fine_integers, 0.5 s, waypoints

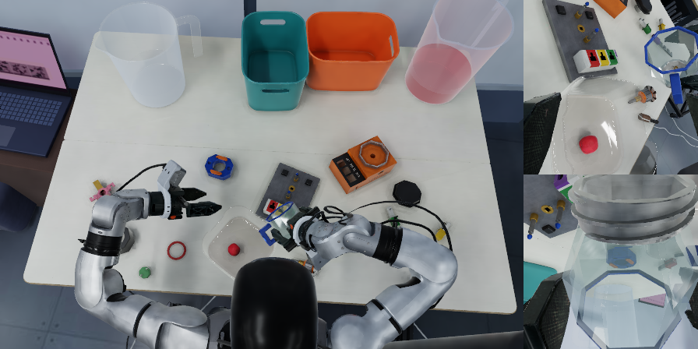R 250 -35 151, 45 37 -81, -66 75 -2, 69. L 279 138 179, 27 -86 -44, -57 -51 64, 81. Camera -16 21 990, 41 1 -91, 5 -100 1
24974,-3456,15114,-9039,23762,2672,6917,27934,13768,17907,20383,-4887,6706,8073

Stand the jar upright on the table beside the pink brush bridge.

26634,3632,16114,-8888,21274,3343,5268,27882,13678,17945,20397,-4860,6709,8228
